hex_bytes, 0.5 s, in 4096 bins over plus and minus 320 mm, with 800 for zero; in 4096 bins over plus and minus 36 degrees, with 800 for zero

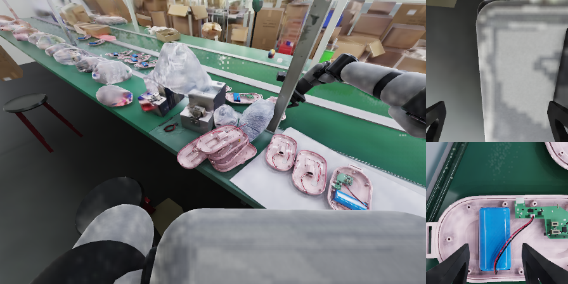R 300 369 579, -49 86 13, 25 -1 97, 45. L -137 862 86, -2 100 5, 100 2 -3, 89. Base. Camera 413, 0 72 69, 100 0 0

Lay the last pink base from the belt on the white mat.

7937FD8978097FB80E7DA80080080080080080002F800800800
